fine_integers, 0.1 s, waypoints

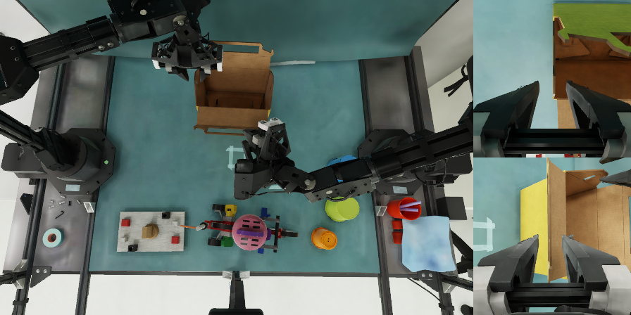R 20 -28 206, 62 53 -58, 70 -4 71, 24. L 182 107 203, -2 1 -100, -4 -100 -1, 29. Camera -152 -1 784, 21 0 -98, 0 -100 0
2039,-2760,20577,16778,20558,13474,2423,18226,10735,20313,-31336,589,247,2901

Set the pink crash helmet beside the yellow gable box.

618,-4111,22356,16954,20622,13584,2604,13899,10458,23837,-31343,3592,-87,3370
